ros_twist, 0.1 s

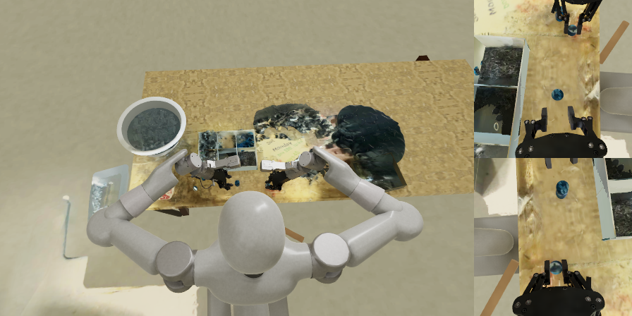R 351 -109 36, 1 56 -83, 100 -1 0, 18. L 370 65 55, 7 -56 -82, -99 -13 0, 33. Camera -95 45 1158, 46 -2 -89, -5 -100 -1

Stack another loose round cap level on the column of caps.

right_twist: {linear: {x: 0.007, y: 0.030, z: 0.015}, angular: {x: 0.00, y: 0.00, z: 0.00}}
right_gripper: {position: 0.010}
left_twist: {linear: {x: -0.003, y: 0.051, z: -0.003}, angular: {x: 0.00, y: 0.00, z: 0.00}}
left_gripper: {position: 0.033}
